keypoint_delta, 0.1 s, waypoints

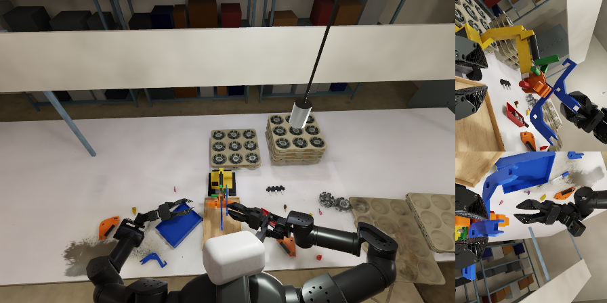R 5 971 461, -87 21 44, -1 -91 41, 24. L -189 1066 527, 94 7 32, 25 48 -84, 25. Camera 1258, 0 77 64, 100 0 0

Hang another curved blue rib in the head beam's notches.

R500507497501478510501522490 L500500500499498504501502496
